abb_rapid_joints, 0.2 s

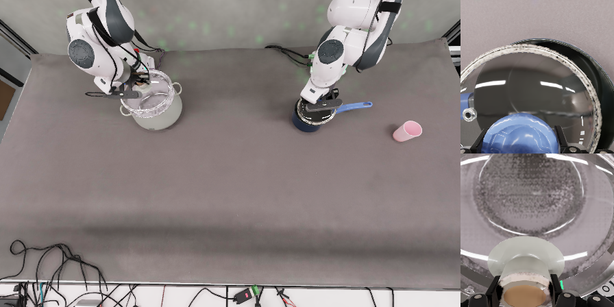R joints 9 -30 15 -155 16 99 15, 199 -383 218, -46 0 -89, 0 -100 0, 49. L joints -10 -18 -23 -160 2 130 -33, 273 389 129, -12 24 -96, -2 -97 -24, 62. Camera 801 34 935, -35 -4 -94, 0 100 -4
T_ROB_R: MoveAbsJ [8.7,-30.1,14.8,-155.1,16.4,99.2,14.5], vmax, fine, tool0;
T_ROB_R: g_MoveTo 48.8;
T_ROB_L: MoveAbsJ [-10.2,-18.2,-23.0,-160.1,2.4,130.0,-33.1], vmax, fine, tool0;
T_ROB_L: g_MoveTo 62.0;

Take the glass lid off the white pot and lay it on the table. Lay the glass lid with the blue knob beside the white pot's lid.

T_ROB_R: g_MoveTo 8.8;
T_ROB_L: MoveAbsJ [-11.4,-24.2,-21.6,-159.2,0.3,124.1,-30.6], vmax, fine, tool0;
T_ROB_L: g_MoveTo 21.8;
